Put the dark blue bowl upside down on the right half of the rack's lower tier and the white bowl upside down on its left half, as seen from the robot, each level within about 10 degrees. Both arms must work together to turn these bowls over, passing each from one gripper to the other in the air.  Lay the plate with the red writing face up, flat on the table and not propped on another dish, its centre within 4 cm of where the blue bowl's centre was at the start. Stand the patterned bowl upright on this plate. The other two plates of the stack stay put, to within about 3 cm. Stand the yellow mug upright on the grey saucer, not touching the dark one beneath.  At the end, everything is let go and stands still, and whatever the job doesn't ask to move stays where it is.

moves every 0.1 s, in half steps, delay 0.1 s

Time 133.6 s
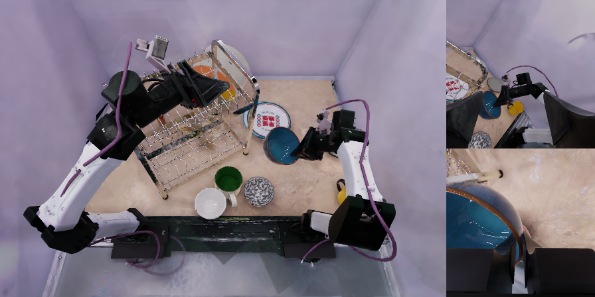C561 R562698358454576545580558483007 L497608357576491564543433440088

R423434491516508544494 L488492500482478479500
R430436494515506542494 L488494500484480480500
R430430494518506544494 L488496500484480480500
R430424496518504546494 L486496502484478478500
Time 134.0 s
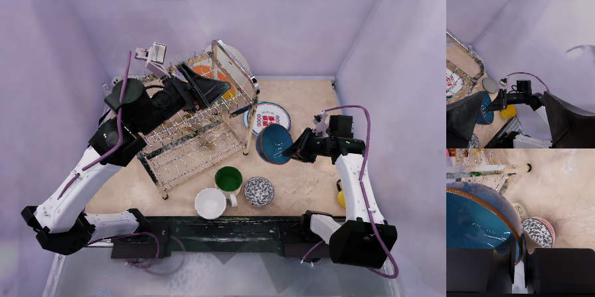C561 R552690355444566551569570485007 L497608355571491569541425448088

R439428500517504542494 L488496502484480480500
R437420501520502543494 L488498500482480481500
R440416502520502545494 L488496502482478479500
R445422501519502541494 L486498502484480480500
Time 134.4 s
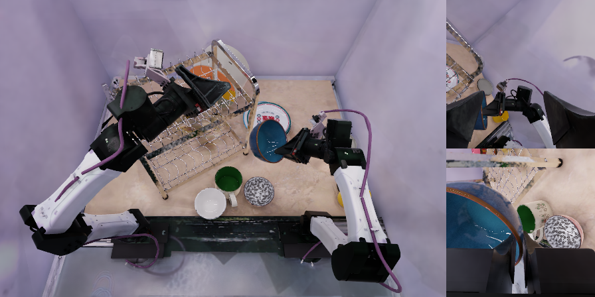C561 R544681353435553555557582489007 L497608354566491574538419456088

R447412499522500543494 L486502500482480481500
R447404501524500543494 L484502503482478479500
R454410504521502541494 L486500500484480480500
R456404502524500543494 L486502498484480480500
